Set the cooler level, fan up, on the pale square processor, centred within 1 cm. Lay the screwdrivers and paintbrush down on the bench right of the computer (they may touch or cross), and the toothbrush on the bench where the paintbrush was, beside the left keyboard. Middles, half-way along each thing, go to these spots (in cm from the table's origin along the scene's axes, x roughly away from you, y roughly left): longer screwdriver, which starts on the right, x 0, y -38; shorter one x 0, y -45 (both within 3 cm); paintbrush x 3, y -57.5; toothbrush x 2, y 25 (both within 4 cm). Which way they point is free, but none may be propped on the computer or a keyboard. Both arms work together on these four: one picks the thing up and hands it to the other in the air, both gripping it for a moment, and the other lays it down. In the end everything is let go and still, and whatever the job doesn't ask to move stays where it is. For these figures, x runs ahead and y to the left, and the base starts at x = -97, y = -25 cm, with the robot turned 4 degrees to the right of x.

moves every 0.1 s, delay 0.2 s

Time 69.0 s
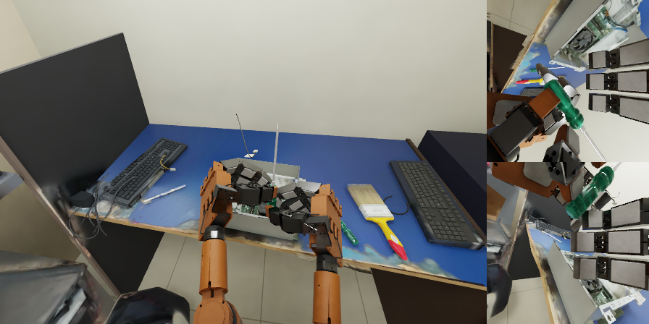C539 R523615350408534519463440429017e593640227 L518603354595530501479564574047e430634249 E500537

R532500507489505493500 L465500501e469508500
R542498514484507492500 L467501503e470506502
R548499520480509489500 L470503504
R550496522479510490500e425473503 L480501503
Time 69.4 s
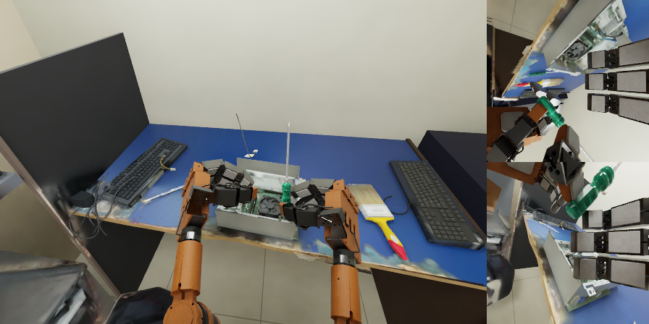C539 R536616353414548519451435442017e586637224 L504604354595530501478565573047e420637248 E500537

R549497522479510490500e431473526 L488501502
R544503519479510490500 L495500501
R540509517479510490500
R528526509479510489500e502502553
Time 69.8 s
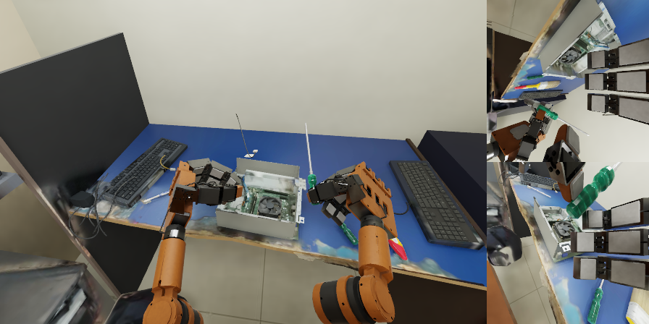C539 R557618362429569512431434472017e566630230 L498604355595531501478564573047e415638248 E500537

R519541502479510488500e504500539
R514553497478510487500
R513558495478510486500
R511555496479510486500e502495529
